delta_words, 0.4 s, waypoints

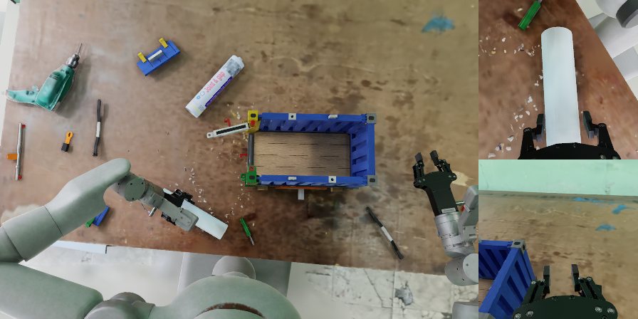R 441 892 107, -14 27 95, 99 2 14, 29. L -159 1112 -16, 43 86 -26, -50 -1 -86, 54. Camera 1150, 0 99 12, 100 0 0

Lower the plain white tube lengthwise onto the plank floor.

R right 0 tipaway 0 open 1 L right 4 down 6 tipaway 0 open 1
